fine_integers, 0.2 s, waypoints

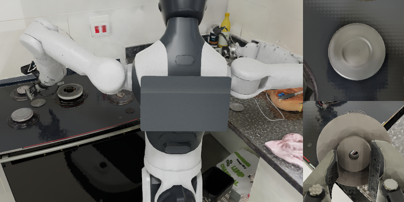R 401 -158 248, 34 93 -16, 88 -37 -28, 28. L 409 664 45, 44 56 -70, 76 -65 -3, 87. Camera -937 144 856, 83 -4 -55, -5 -100 0
40118,-15793,24840,-16846,-8461,-11737,2812,40889,66412,4542,-23735,-10788,-9780,8701

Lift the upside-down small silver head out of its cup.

34587,-18905,29082,-15647,-7863,-13395,0,40873,66408,4538,-23657,-10847,-9778,8800
